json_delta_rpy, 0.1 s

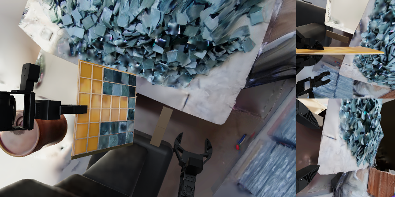R 260 -245 121, 81 9 -58, 13 -99 3, 94. L 222 163 306, 17 -51 -84, 25 -81 54, 7. Camera 342 -91 938, -2 9 -100, 35 -93 -9

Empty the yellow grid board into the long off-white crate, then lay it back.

{"left": {"position": {"x": -5.6, "y": 9.2, "z": 0.8}, "rotation": {"roll": -0.2, "pitch": 0.1, "yaw": 2.8}, "grip": 0.00}}
